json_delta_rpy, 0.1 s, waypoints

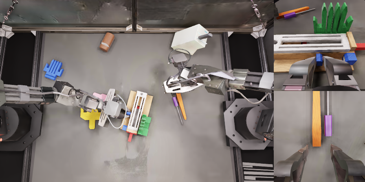R 137 -186 29, 1 2 -100, -24 97 2, 43. L 41 25 27, -23 -79 -57, -96 28 -1, 12. Camera -3 0 769, 18 -2 -98, 0 -100 2

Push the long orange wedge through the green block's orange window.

{"right": {"position": {"x": -4.0, "y": -6.0, "z": -16.0}, "rotation": {"roll": -0.9, "pitch": 0.6, "yaw": 0.1}, "grip": 0.63}, "left": {"position": {"x": 0.2, "y": 0.5, "z": -1.0}, "rotation": {"roll": 0.3, "pitch": 0.0, "yaw": -0.1}, "grip": 0.01}}
